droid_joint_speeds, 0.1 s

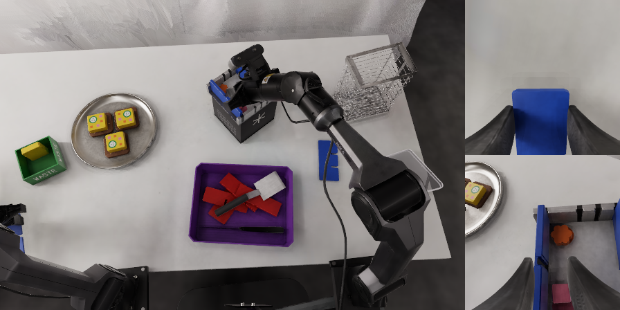R joints 26 110 -94 32 39 -30, 453 -9 224, 47 56 -69, 65 -74 -16, 26. L joints 67 114 -72 -3 56 46, 177 606 52, 1 -4 -100, 31 -95 4, 41. Camera -2 0 906, 38 1 -93, -4 -100 -2

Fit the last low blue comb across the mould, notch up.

[0.28, 0.18, -0.02, 0.52, 0.15, -0.01, 0.74, -0.24, -0.39, 0.40, -0.53, 0.13, -0.51, 1.00]
